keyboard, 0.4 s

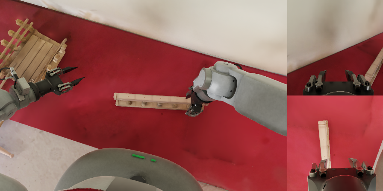R 156 1035 252, -17 99 1, -7 0 -100, 56. L -242 1034 375, 71 46 53, 59 0 -81, 47. Camera 1250, 0 96 27, 100 0 0

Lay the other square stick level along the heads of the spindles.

esc
